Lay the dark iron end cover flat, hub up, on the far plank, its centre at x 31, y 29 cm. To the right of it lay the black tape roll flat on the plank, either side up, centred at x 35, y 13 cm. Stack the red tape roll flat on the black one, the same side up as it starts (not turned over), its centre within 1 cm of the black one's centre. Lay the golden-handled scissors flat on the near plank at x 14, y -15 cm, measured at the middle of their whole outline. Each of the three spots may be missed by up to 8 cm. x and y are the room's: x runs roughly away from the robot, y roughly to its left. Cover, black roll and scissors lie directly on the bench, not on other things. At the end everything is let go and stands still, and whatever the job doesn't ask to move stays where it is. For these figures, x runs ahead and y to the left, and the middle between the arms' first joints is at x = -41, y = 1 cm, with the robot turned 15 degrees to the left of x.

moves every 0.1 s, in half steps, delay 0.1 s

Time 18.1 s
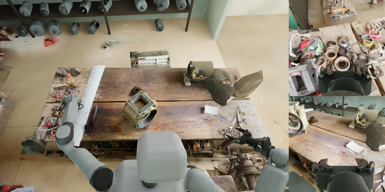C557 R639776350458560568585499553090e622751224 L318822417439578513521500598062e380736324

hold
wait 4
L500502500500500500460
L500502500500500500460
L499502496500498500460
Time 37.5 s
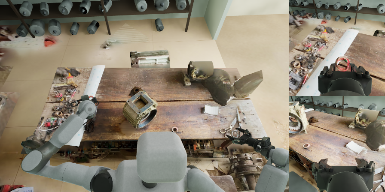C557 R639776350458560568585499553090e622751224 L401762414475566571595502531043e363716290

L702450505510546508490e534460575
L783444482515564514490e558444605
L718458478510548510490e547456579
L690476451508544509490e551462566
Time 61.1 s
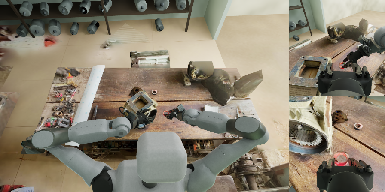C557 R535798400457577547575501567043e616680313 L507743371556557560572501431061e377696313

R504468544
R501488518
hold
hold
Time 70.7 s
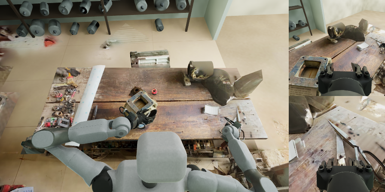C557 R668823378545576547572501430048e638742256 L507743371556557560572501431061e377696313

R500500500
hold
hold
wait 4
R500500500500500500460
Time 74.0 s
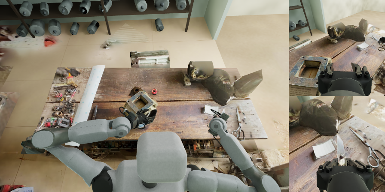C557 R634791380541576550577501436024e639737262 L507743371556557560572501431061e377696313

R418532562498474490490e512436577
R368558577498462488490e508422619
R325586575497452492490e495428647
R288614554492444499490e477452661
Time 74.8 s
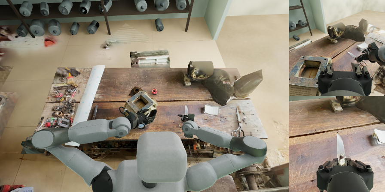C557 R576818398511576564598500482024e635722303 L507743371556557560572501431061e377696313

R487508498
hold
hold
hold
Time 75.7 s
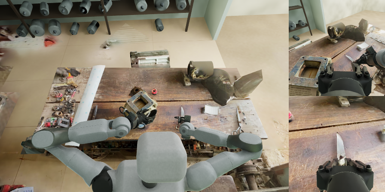C557 R572822398510576564599500485024e633723308 L507743371556557560572501431061e377696313

R500508498
hold
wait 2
R500502500500500500529
R500502500500500500529
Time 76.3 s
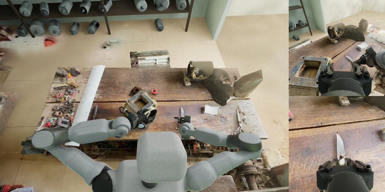C557 R572823398510576564599500485026e633724308 L507743371556557560572501431061e377696313

R500500498500500500524
R500500498500500500508
R499482494
R500462490
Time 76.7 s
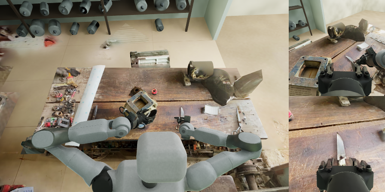C557 R572822397510576564599500485052e633723308 L507743371556557560572501431061e377696313

R496432480
R497414472
R493408463
R492410459
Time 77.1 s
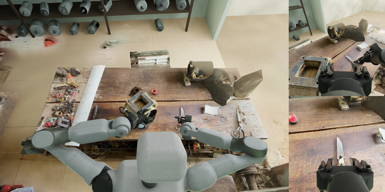C557 R571810392510577563599499485052e636722301 L507743371556557560572501431061e377696313

R493422461
R494434469
R497462484
R498484498
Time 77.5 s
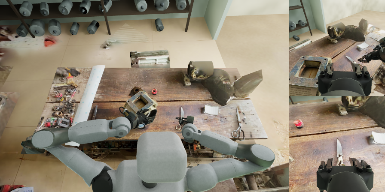C557 R570797384510577563599500485052e638722293 L507743371556557560572501431061e377696313

R502496500
hold
hold
hold
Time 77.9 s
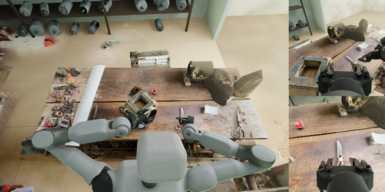C557 R570796384510576564599500485052e639722292 L507743371556557560572501431061e377696313

hold
hold
hold
hold
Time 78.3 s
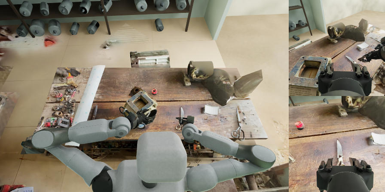C557 R570796384510576564599500485052e639722292 L507743371556557560572501431061e377696313

hold
hold
hold
hold
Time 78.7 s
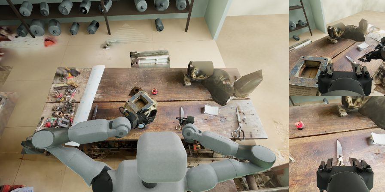C557 R570796384510576564599500485052e639722292 L507743371556557560572501431061e377696313

done
